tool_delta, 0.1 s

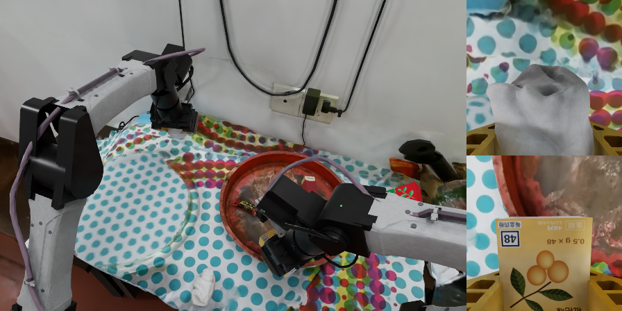R 100 574 257, -17 95 26, 83 -1 56, 45. L -146 552 586, 3 95 32, 99 1 -13, 51. Camera 674, 0 75 66, 100 0 0

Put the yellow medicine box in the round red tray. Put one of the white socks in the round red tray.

R506524495501501498497 L487542488497501506496
